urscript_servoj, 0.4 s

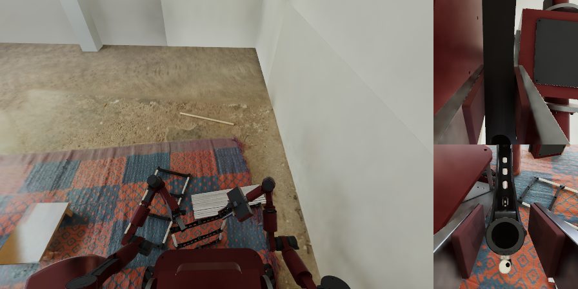R joints 144 -93 -92 -78 69 123 -59, 402 -72 439, -25 77 -58, 95 31 0, 35. L joints -125 -96 111 -73 -108 124 -25, 333 133 443, -85 -52 -3, 1 -7 100, 18. Camera -50 1 1460, 68 -4 -73, -3 -100 3
servoj([2.5176, -1.6156, -1.6003, -1.3628, 1.2116, 2.1535, -1.0294]) # right
rq_move(158) # right
servoj([-2.1850, -1.6777, 1.9366, -1.2709, -1.8823, 2.1624, -0.4276]) # left
rq_move(205) # left

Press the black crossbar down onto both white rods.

servoj([2.5119, -1.6089, -1.5924, -1.3518, 1.2198, 2.1537, -1.0422]) # right
rq_move(255) # right
servoj([-2.1825, -1.6785, 1.9329, -1.2633, -1.8765, 2.1671, -0.4101]) # left
rq_move(253) # left
